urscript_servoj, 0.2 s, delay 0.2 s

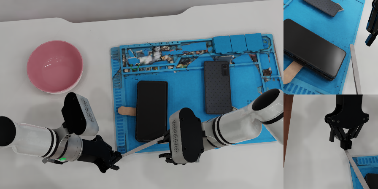R joints 83 76 -20 91 34 10 -133, 284 -49 108, 3 50 -86, 100 -5 1, 25. L joints -47 -83 -25 -69 56 -42 59, 283 65 79, -9 -60 -80, -91 -27 30, 2. Camera 162 19 939, 30 -4 -95, -12 -99 0
servoj([1.4402, 1.3346, -0.3458, 1.5918, 0.5988, 0.1705, -2.3227]) # right
rq_move(153) # right
servoj([-0.8199, -1.4556, -0.4446, -1.1976, 0.9821, -0.7341, 1.0313]) # left
rq_move(246) # left

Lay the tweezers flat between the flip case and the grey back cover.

servoj([1.5028, 1.3950, -0.3792, 1.5510, 0.5911, 0.2118, -2.3011]) # right
rq_move(154) # right
servoj([-0.8649, -1.5011, -0.4580, -1.1214, 0.9691, -0.8300, 1.1226]) # left
rq_move(255) # left
